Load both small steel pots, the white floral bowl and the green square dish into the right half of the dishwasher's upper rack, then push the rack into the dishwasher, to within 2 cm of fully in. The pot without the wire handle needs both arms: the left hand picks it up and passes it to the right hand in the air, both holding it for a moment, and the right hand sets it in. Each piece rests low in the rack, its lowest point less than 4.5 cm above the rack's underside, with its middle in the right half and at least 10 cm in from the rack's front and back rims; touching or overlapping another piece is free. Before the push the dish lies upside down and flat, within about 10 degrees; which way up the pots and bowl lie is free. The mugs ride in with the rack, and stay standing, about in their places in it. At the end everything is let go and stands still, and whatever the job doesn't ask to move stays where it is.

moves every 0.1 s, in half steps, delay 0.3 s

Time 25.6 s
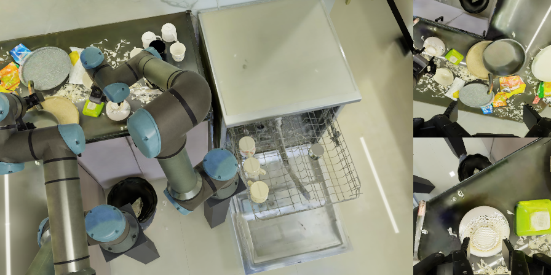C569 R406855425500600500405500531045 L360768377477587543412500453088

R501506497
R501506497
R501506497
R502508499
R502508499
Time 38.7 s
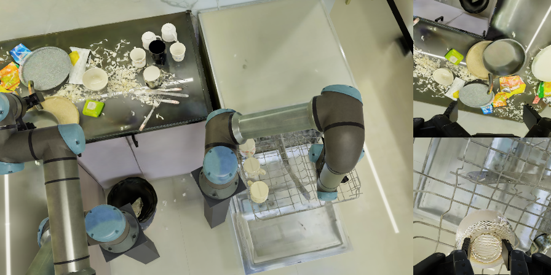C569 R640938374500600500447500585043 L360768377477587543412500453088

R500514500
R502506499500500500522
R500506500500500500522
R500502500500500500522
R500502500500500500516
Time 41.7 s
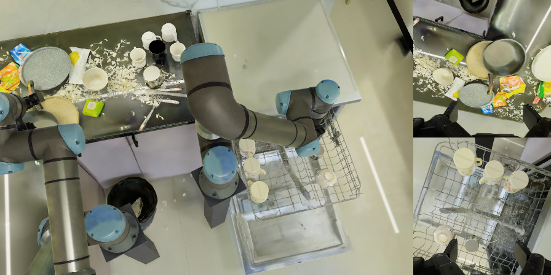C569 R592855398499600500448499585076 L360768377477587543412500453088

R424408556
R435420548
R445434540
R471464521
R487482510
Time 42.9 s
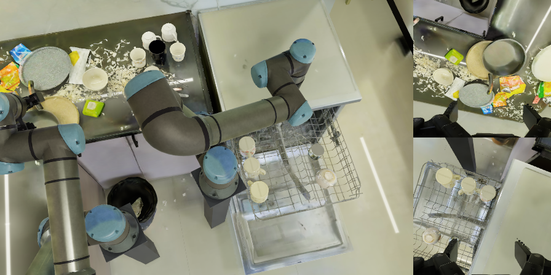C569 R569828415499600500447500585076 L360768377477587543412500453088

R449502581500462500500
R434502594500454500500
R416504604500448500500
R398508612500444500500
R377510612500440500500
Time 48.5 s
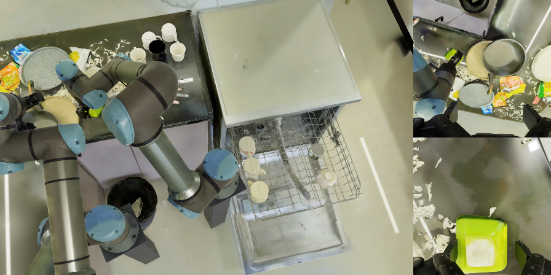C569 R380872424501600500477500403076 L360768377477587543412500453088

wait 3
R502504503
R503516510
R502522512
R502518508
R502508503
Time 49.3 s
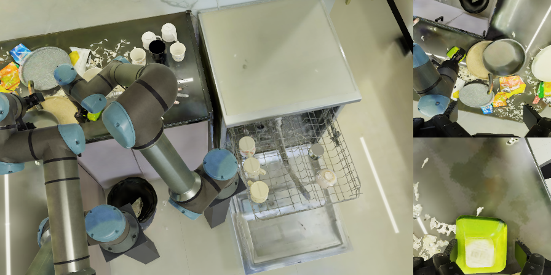C569 R379872421500600500477500403076 L360768377477587543412500453088

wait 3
R500504500
R500504500
R500504500
hold
R500504500
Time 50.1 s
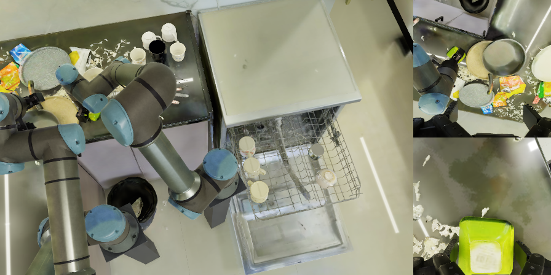C569 R380875422500600500477500403076 L360768377477587543412500453088

R500504500
R500504500
R502504499
R502504499
R502504499
R500500500
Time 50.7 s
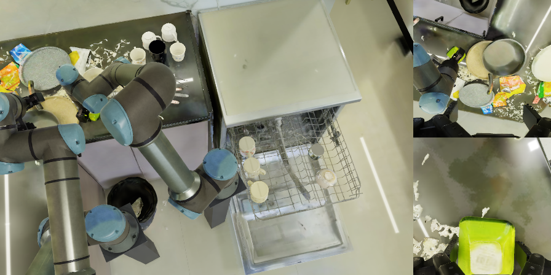C569 R380875422500600500477500403076 L360768377477587543412500453088

hold
R500498500
hold
hold
R500498500
hold
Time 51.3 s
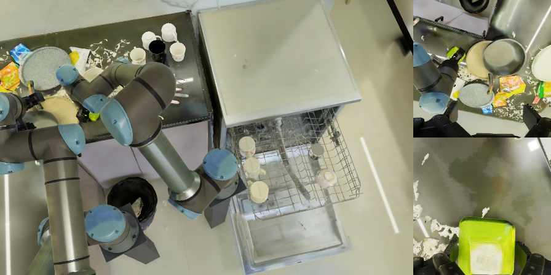C569 R380875422500600500477500403076 L360768377477587543412500453088

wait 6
R500500500500500500460
R500500500500500500460
R500500500500500500460
R502502499500500500460
R502502499500500500460
R502502499500500500460
hold
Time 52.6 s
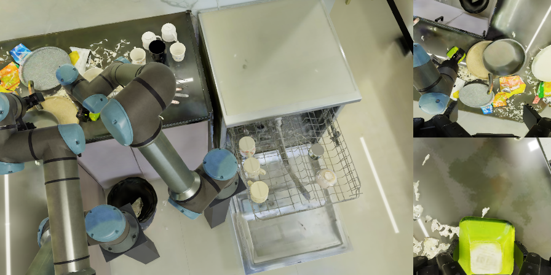C569 R380875422500600500477500403071 L360768377477587543412500453088

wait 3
R504478491
R508452482
R522418469
R531402462
R554400458
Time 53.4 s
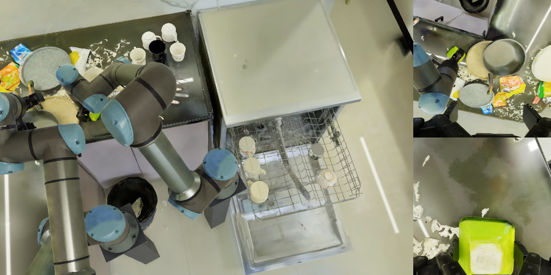C569 R380873421500600500477500403071 L360768377477587543412500453088

R570408457
R582416459
R582418459
R570430465
R559442470
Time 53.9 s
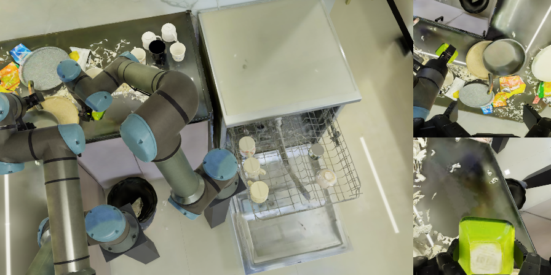C569 R391853413501600500477500403071 L360768377477587543412500453088

R531468485
R514486492
hold
hold
R503502505
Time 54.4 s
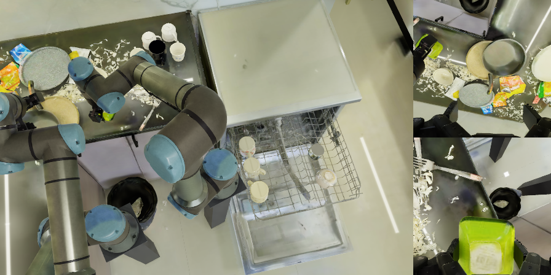C569 R403840407500600500477500403071 L360768377477587543412500453088

R512504518500504500490
R527504540500506500490
R543506561500510500490
R561506580500512500490
R579506596500516500490
R599506607500518500490
R619508615500520500490
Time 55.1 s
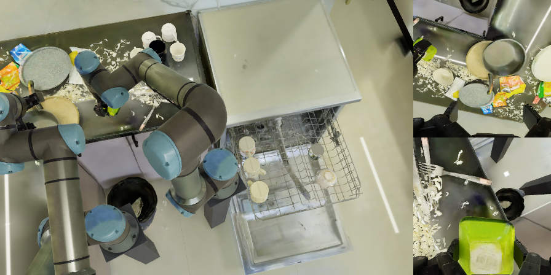C569 R409841414500600500473500404071 L360768377477587543412500453088

R640508619500522500490
R659510617500526500490
R679510611500528500490
R698512600500528500490
R714510587501528502490
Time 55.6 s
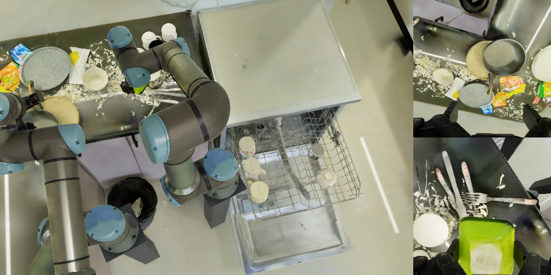C569 R434843439501600500458500409071 L360768377477587543412500453088

R726512568501530502490
R733512548501532502490
R739512527500532500490
R742512502500532500490
R742512477500532500490
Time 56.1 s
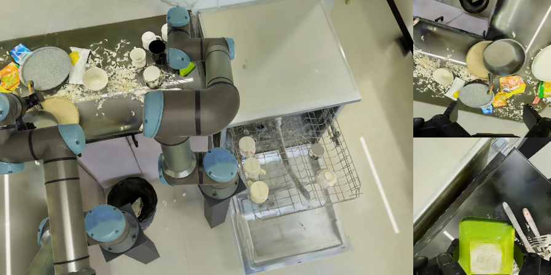C569 R481845459500600500439500421071 L360768377477587543412500453088

R736512455500532500490
R725512436500532500490
R712512416500532500490
R696512400500530500490
R678512389500530500490
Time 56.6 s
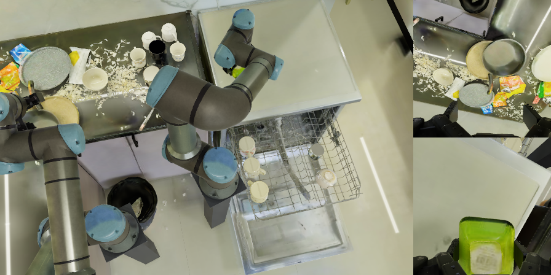C569 R534848456500600500421500439071 L360768377477587543412500453088

R660510381500528500490
R641510375500526500490
R621508375500524500490
R600510380500522500490
R583508387500520500490
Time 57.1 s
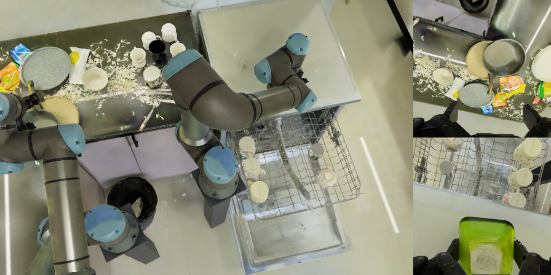C569 R576851433500600499409499459071 L360768377477587543412500453088

R568506396502518499490
R553504411502516499490
R538504428500512500490
R525504447500508500490
R514502467
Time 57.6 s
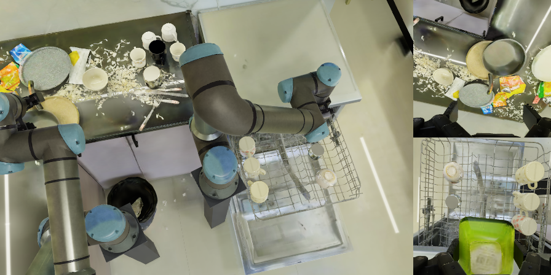C569 R597853407500600500403500475071 L360768377477587543412500453088

R506502485
hold
hold
hold
hold
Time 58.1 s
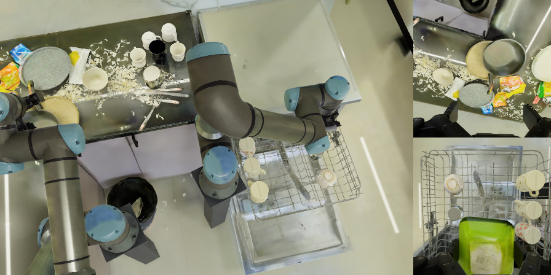C569 R601853398500600500402500479071 L360768377477587543412500453088

R504506500
R514522501
R530546504
R544572505
R554596506
R558620505
R555642504
R548658500
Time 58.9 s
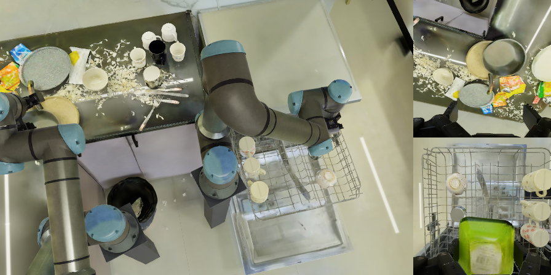C569 R607862398500600500402500479071 L360768377477587543412500453088

R536670498
R521678497
R506680494
R491676491
R478664489
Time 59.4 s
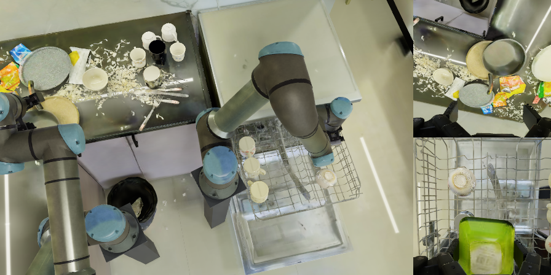C569 R617895399500600500402500479071 L360768377477587543412500453088

R466650489
R462630489
R460608490
R468580492
R476550495
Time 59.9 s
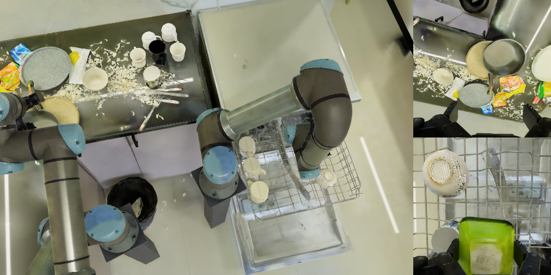C569 R614932397500600500402500479071 L360768377477587543412500453088

R490522499
R497506499
hold
hold
hold
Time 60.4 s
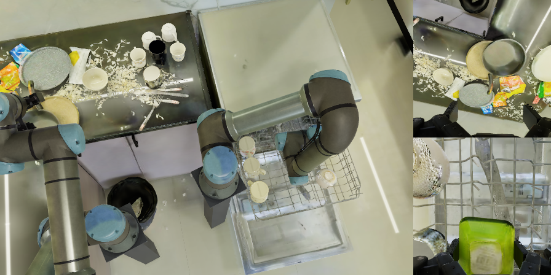C569 R609946396500600500402500479071 L360768377477587543412500453088

R500512500
R500524500
R500534500
R500534500
R500534500
R500534500
R497532499
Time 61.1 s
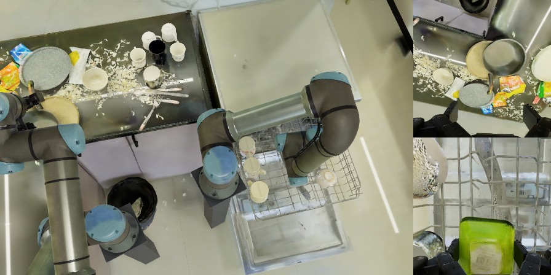C569 R609950396500600500402500479071 L360768377477587543412500453088

R497524499
R499518498
R500510500500500500514
R500506500500500500508
R500500500500500500508
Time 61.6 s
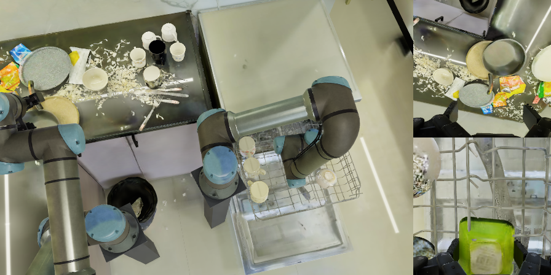C569 R609956396500600500402500479071 L360768377477587543412500453088

hold
hold
hold
R500474500
R500448500
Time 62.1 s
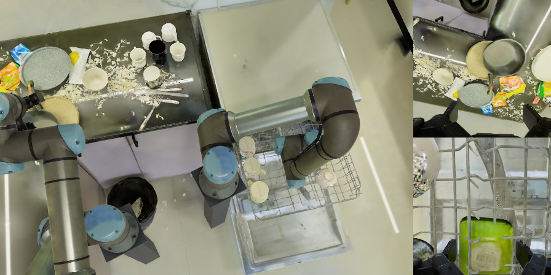C569 R609957396500600500402500479079 L360768377477587543412500453088

R501406502
R501388502498502501500
R500372500497504502492
R499372498495504503492
R497370499492506502482
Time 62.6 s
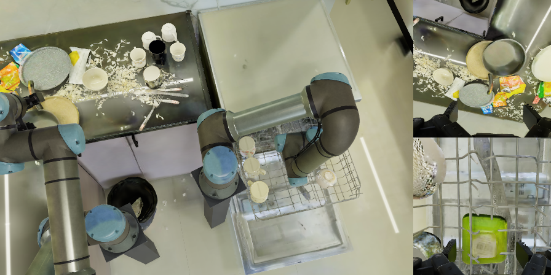C569 R609947396499600500402499479079 L360768377477587543412500453088

R497370499490506503489
R495370498489508504480
R495372498490508506490
R486372503488508507482
R480374509488510507491
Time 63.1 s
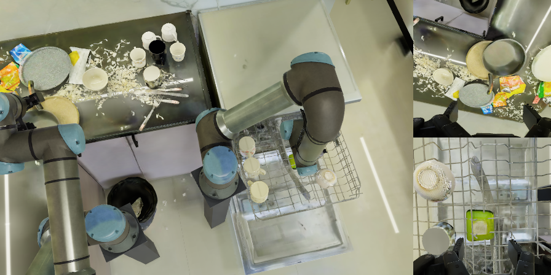C569 R608918395497600495401496484060 L360768377477587543412500453088

R466378517485510506486
R455382523483512507494
R440392531482512508491
R432400538480514509500
R420414545480514509500
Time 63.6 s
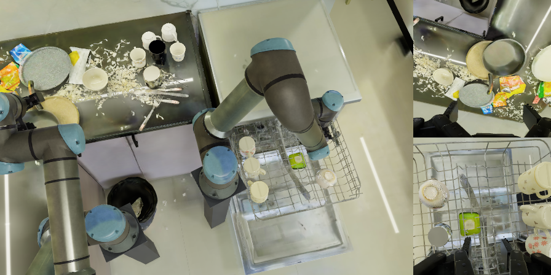C569 R602890397490598485401489492039 L360768377477587543412500453088

R415420550480514509500
R409426551480514509500
R411428550480514509500
R423440543483512507500
R438450537488510507500
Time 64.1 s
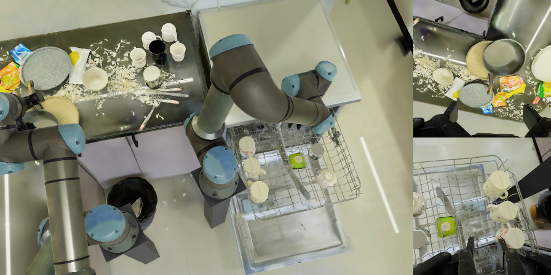C569 R585870406480594472402481505033 L360768377477587543412500453088

R466472521493506504500
R487486510
hold
hold
hold
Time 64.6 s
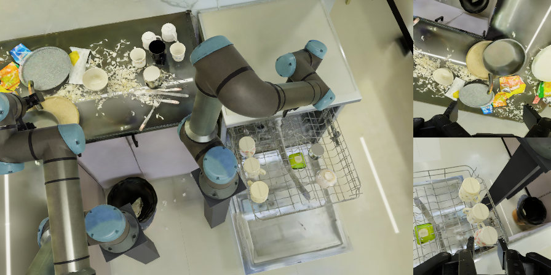C569 R571859414472589464404476515033 L360768377477587543412500453088

L502502508
L510508534496502497500
L522520572494504494500
L537534612490508490500
L557550642487510489500
L575566667482512489500
L597588682480512488500
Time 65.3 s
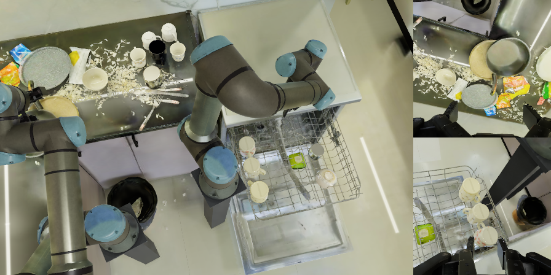C569 R571859414472589464404476515033 L362770385480589541411501455088

L616610687479512487500
L637634687477512488500
L654654677476512490500
L666670662475512491500
L670680636476512493500
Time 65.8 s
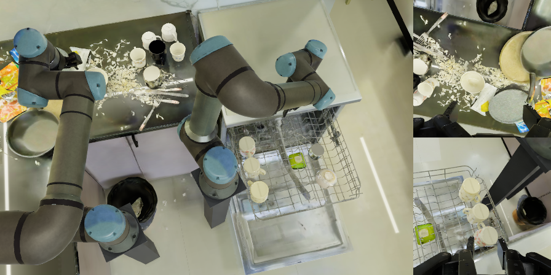C569 R571859414472589464404476515033 L385792427493596527407504463088

L668684612476510495500
L661680584477510497500
L644666561480508497500
L620644538483506498500
L590612525488504500500
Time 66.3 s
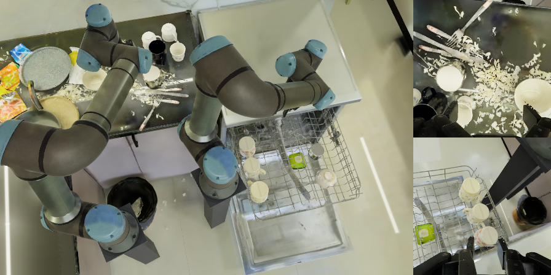C569 R571859414472589464404476515033 L419828455499599511404502470088

L557570512493502499500
L526532506
L507508501
hold
hold
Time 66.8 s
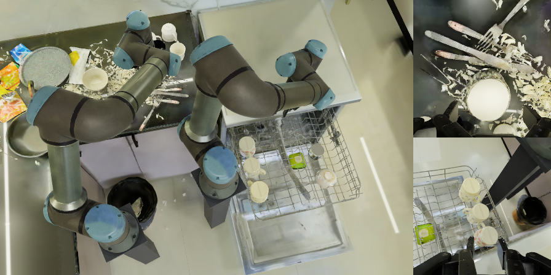C569 R571859414472589464404476515033 L440854462500600500403500474088

hold
L498512501500502500500
L497524502500504500500
L496532500498506501500
L496534500
L497534499
L497536499
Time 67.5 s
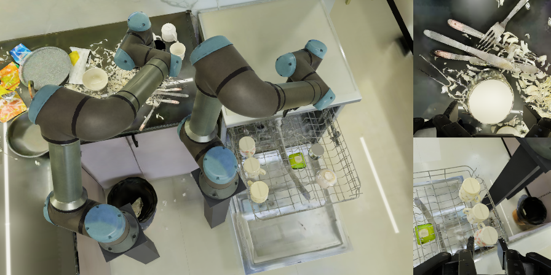C569 R571859414472589464404476515033 L441856462500600500403500475088

L497536499
L497536499
L497528499
L499520498
L499512498
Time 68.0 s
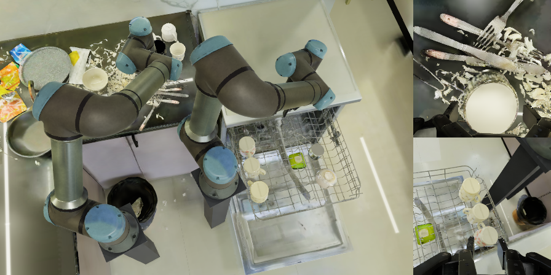C569 R571859414472589464404476515033 L441864462500600500403500477088

L499508498500500500460
L497506499500500500460
L497504499500500500460
L497504499500500500460
L499504498500500500460
